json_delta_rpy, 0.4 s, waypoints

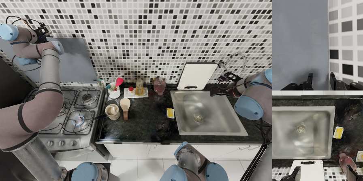R 373 -397 451, 45 0 -89, 0 100 1, 87. L 768 684 564, 82 0 -57, 57 0 82, 37. Camera -49 71 1006, 63 1 -78, 1 -100 0

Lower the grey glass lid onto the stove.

{"left": {"position": {"x": 3.6, "y": 3.9, "z": 0.7}, "rotation": {"roll": 0.0, "pitch": 0.2, "yaw": 0.0}, "grip": 0.41}}
